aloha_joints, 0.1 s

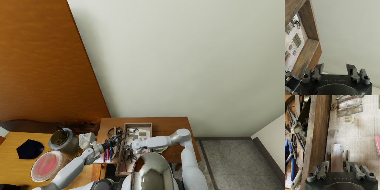R joints 2 80 -69 104 143 8 66, 352 175 50, 24 35 -91, 5 -94 -34, 43. L joints 151 -14 -77 -116 -155 32 20, 394 206 238, 58 -80 -16, 26 0 97, 57. Camera -60 22 1208, 70 1 -71, -1 -100 -2
[2.635, -0.241, -1.345, -2.027, -2.700, 0.566, 0.355, 0.56, 0.030, 1.401, -1.198, 1.814, 2.496, 0.140, 1.146, 0.42]

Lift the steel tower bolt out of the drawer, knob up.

[2.635, -0.241, -1.345, -2.027, -2.700, 0.566, 0.355, 0.53, 0.022, 1.409, -1.205, 1.799, 2.490, 0.134, 1.134, 0.42]
